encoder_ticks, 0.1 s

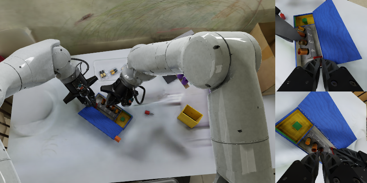R joints 20 -91 -69 -85 10 -37 -9, 368 52 49, -22 51 -83, 6 86 51, 6. L joints -6 -65 51 -67 -41 -40 -62, 373 125 28, -45 -32 -84, -57 82 -1, 0. Camera 102 -4 864, 34 -6 -94, -12 -99 2
2281,1013,1266,1077,2165,1621,1945,6,1977,1305,2624,1287,1581,1594,1346,0

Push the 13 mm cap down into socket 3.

2301,1022,1262,1067,2175,1611,1953,32,1973,1308,2624,1282,1581,1599,1347,0
